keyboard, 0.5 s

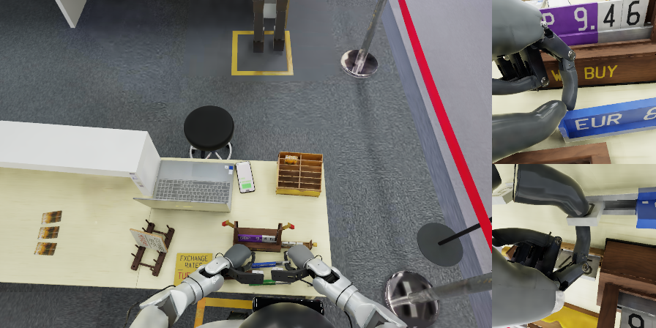R 157 1352 268, -35 94 0, -6 -2 100, 6, tips 64 101 103, 63 113 139, 46 91 76, 21 106 83, 1 113 79. L 20 1340 260, 43 90 -11, -38 7 -92, 0, tips 58 -117 75, 55 -127 120, 32 -104 59, 13 -114 66, -8 -116 61. Camera 1385, 0 88 47, 100 0 0

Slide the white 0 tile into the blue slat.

R> a4 z10
